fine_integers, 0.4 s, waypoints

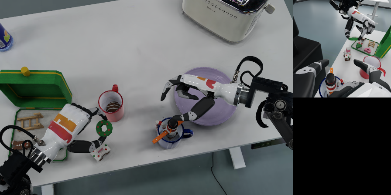R 399 -92 223, -33 89 -31, 93 36 6, 48, tips -7 96 205, -9 167 211, -16 119 145, -37 124 145, -55 128 144. L 391 81 173, -3 -75 -67, 84 -38 39, 41, tips -16 114 185, -12 182 187, 1 134 131, 21 141 129, 39 150 128. Camera 148 9 948, 37 -7 -93, -18 -98 0
39925,-9217,22281,-10821,-16667,-8631,4802,-743,9641,20505,-892,16704,21093,-1609,11893,14465,-3653,12352,14482,-5491,12805,14423,39053,8114,17292,20806,11162,-5318,4071,-1615,11399,18528,-1186,18216,18672,116,13423,13115,2066,14104,12945,3855,14982,12823

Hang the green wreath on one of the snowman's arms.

39779,-5132,22396,-10524,-16714,-7935,6145,-736,9438,20508,-890,16894,21130,-1607,11896,14450,-3653,12352,14482,-5490,12806,14419,38352,4175,19424,20248,10291,-5292,0,-1614,11384,18529,-1186,18219,18672,116,13423,13114,2065,14104,12943,3855,14981,12821
